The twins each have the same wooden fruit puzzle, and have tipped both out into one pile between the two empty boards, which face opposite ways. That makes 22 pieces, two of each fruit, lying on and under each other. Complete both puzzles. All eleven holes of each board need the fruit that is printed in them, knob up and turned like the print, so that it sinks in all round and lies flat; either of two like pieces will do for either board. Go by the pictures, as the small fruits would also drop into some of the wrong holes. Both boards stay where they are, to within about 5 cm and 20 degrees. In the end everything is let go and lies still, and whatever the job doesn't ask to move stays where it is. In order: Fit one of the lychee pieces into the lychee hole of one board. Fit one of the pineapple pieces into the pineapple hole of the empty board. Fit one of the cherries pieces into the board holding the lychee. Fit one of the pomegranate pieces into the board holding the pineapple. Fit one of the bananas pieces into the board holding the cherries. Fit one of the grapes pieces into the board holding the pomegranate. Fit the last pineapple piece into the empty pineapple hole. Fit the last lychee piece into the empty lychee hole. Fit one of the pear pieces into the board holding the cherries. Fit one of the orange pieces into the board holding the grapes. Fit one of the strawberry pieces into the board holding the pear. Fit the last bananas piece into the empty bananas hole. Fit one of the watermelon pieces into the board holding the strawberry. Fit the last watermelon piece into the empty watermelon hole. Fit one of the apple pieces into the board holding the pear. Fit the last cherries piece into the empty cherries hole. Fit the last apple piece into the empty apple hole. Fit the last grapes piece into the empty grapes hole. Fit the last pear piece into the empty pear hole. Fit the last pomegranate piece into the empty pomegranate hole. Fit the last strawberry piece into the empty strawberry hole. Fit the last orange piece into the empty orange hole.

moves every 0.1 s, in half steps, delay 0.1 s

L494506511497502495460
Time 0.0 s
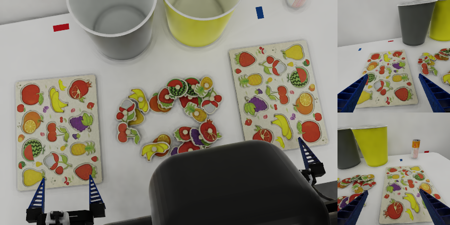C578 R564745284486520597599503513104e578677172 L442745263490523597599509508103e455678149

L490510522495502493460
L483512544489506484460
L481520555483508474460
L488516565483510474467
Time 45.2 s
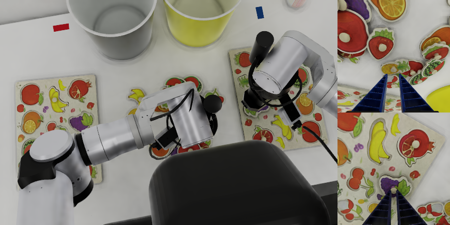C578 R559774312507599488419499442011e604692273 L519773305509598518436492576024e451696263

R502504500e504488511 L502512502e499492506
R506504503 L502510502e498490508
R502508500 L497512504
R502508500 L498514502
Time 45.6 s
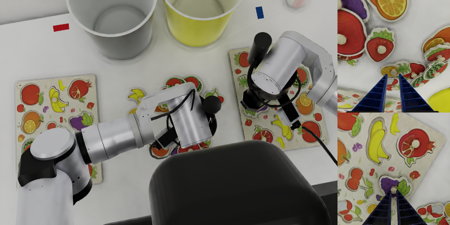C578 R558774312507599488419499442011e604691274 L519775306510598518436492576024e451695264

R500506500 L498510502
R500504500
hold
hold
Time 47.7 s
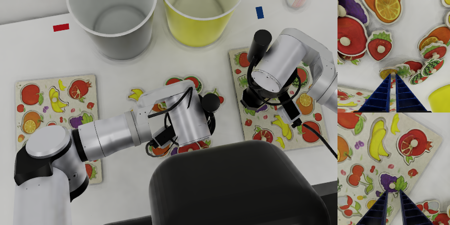C578 R557772312506599488421498439025e604690275 L517770305509598517442492581011e449693265

R467488504501490504500e490490519 L456458485498536508490
R465490503502490502500e488490520 L446470484498538508490
R466490506504490503500 L444476483499538506490
R466492506501490504500 L439486480499538506490
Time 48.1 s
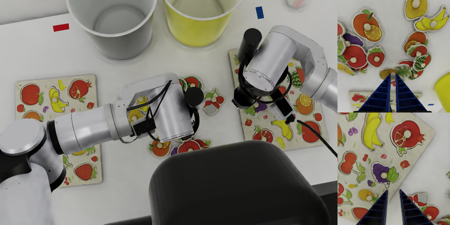C578 R550769313505599490426497433025e601689279 L507762302508599513466490594011e439687267

R468494506502490502500 L441490480499538506490
R471496505502492502500 L439496480497536506490
R475496503502490502500 L439498480497538506490
R479496504502490502500 L437500480497538506490
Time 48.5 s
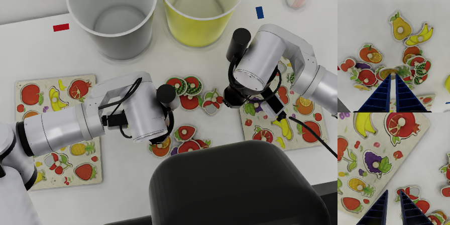C578 R544768314503600491431496428025e598690281 L494761298507599510494491599011e427682265

R477496504501492504500 L439502480497538506490
R479498504501492504500 L439504480497536504490e458490474
R483500505502490502500e496490511 L439506480497536504490e459492472
R483500503502490502500e496490511 L439508478497536504490
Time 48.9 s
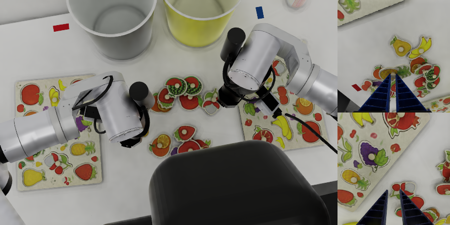C578 R539768314501600492436494424025e596690282 L481761294506600506523493597011e418678261

R489498504504490503500 L441508480497538504490
R489500504504492503500 L439510478495538503490
R489500502502492502500 L439512480495536503490
R489500502502490502500 L437514480495536503490
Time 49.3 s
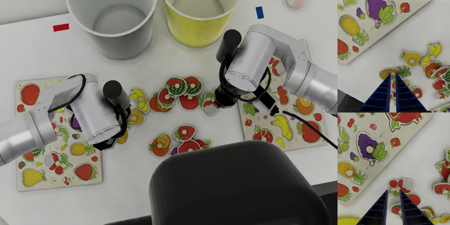C578 R536768315500600494441495419025e595689283 L469763291505600503551496586011e411674256

R489500502502490502500 L437516480495536503490
R489500502502490502500 L440516482496536501490
R491500502502492502500 L445518481496536501490
R491502502502492502500 L452516485496534501490e487502481
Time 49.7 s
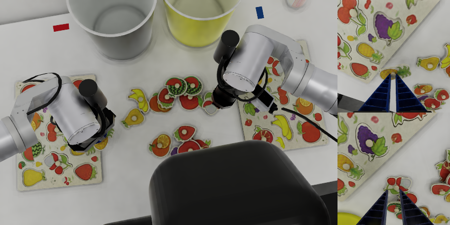C578 R534769315498600495447495415025e595689283 L456766287503600499573498568011e406671252

R491502502504490503500 L460516486494536501490e492504486
R494502501504490503500 L467514490494536501490
R496500499501490504500 L471512492496536501490
R498502500502492502500 L477510494496536499490
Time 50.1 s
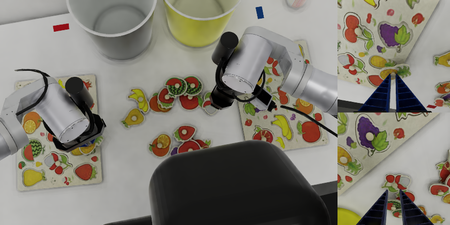C578 R533769315497600496454495411025e594689283 L449769285502600495589501545011e405671250

R498502502502492502500 L481510494494536499490
R496502501502490502500 L485510495494536499490
R498504502502492502500 L491508496494536499490
R500504502504492503500 L491508496494536499490
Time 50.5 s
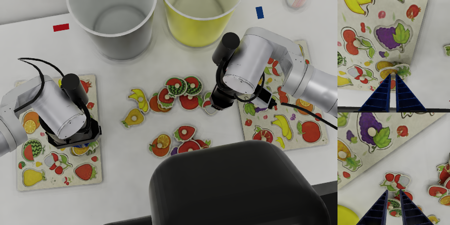C578 R531769315495600497460495408025e595689283 L445771284501600491598501518011e405671251

R502504500504490503500 L492508498494536499490
R500504498502492500500 L493508497494534497490
R500506500502494500500 L496508497496534497490
R498506500 L496510499498518500490
